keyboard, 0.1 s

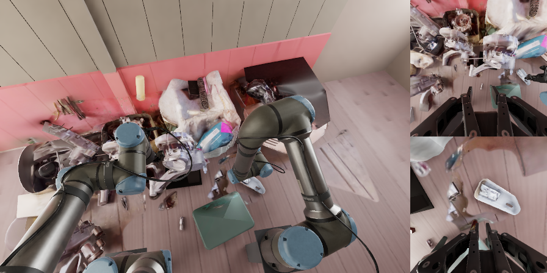R 239 1209 439, -5 98 -19, 99 3 -11, 20. L -230 763 336, -5 99 16, 95 0 31, 51. Camera 1387, 0 85 53, 100 0 0

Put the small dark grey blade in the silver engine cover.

R> a2 r1 e1 x1
